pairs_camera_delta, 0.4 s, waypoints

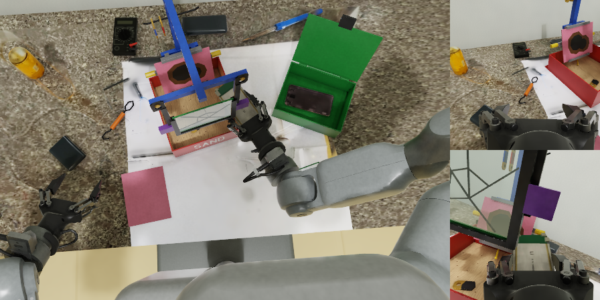R 28 -131 974, -46 -75 47, 82 -56 -10, 65. L -339 69 879, 16 -64 75, 98 18 -5, 89. Camera 1044, 0 -24 -97

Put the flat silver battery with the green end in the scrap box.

R: position x=+149 y=-20 z=+35 rotation rx=-15.3 ry=+2.3 rz=-22.0 grip=-41
